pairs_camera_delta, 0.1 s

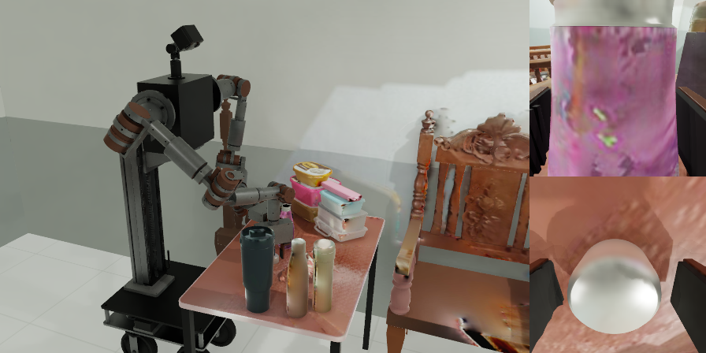R 34 312 1844, 1 94 34, 93 -13 34, 62. L 86 171 1923, 75 24 -61, -66 25 -71, 59. Camera 949, 0 -94 -34

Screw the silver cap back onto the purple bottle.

R: position x=+0 y=+0 z=+0 grip=-6 | L: grip=-4
